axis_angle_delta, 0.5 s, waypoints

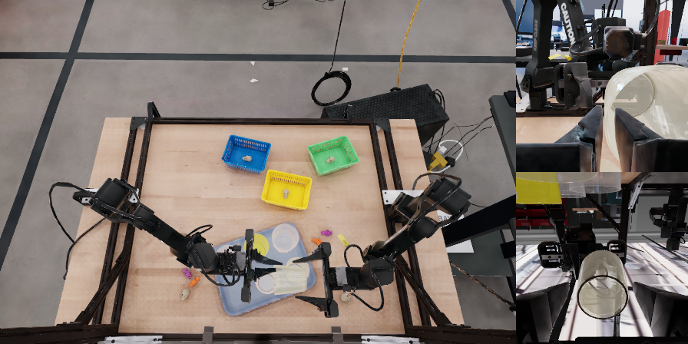R -225 -92 195, -2 100 8, -100 -2 1, 79. L -194 -38 199, -5 -100 6, -100 5 1, 4. Camera -302 16 1030, 41 0 -91, 0 -100 1

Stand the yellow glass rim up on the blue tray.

right position: 0.0 -1.0 -0.1; gripper: 8.0
left position: -0.1 2.0 -0.1; rotation: 0.70 -0.39 -0.61 1.2; gripper: 0.0
